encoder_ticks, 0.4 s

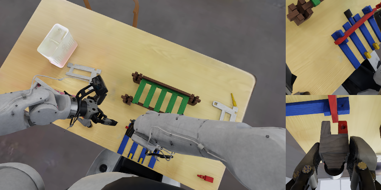R joints 27 -103 -47 -102 27 10 54, 241 -28 94, -3 -25 -97, 100 -9 0, 37. L joints -33 6 67 -129 8 -11 -18, 270 203 157, 34 -66 -67, -56 -71 43, 119. Camera 204 42 920, 22 9 -97, 39 -92 0
2360,870,1512,890,2358,2166,2663,37,1672,2121,2809,585,2139,1927,1847,119

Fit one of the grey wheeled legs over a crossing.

2301,869,1516,915,2271,2151,2687,0,1672,2121,2809,585,2139,1927,1847,120
